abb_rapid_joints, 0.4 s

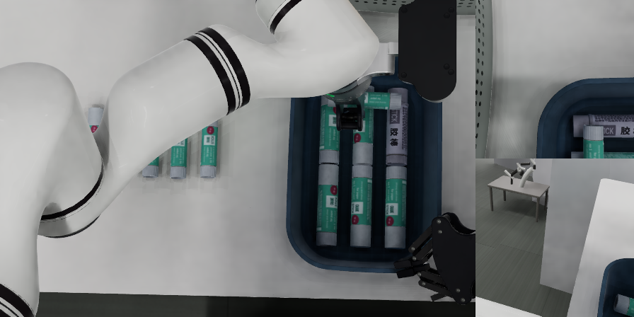R joints 9 98 -115 -68 -81 -74 59, 175 -82 64, -15 81 -57, 95 28 14, 3. L joints -79 -118 133 39 113 65 -142, 362 -32 49, 8 -13 -99, -99 5 -9, 29. Camera 140 -2 903, 18 12 -98, 2 -99 -12
T_ROB_R: MoveAbsJ [9.1,98.2,-114.6,-67.9,-80.9,-74.3,59.1], vmax, fine, tool0;
T_ROB_R: g_MoveTo 2.5;
T_ROB_L: MoveAbsJ [-78.6,-118.3,133.4,39.1,112.5,64.8,-141.6], vmax, fine, tool0;
T_ROB_L: g_MoveTo 28.8;

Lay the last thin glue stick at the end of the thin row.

T_ROB_R: g_MoveTo 0.0;
T_ROB_L: MoveAbsJ [-79.2,-119.7,133.2,36.1,112.3,63.7,-139.8], vmax, fine, tool0;
T_ROB_L: g_MoveTo 0.0;
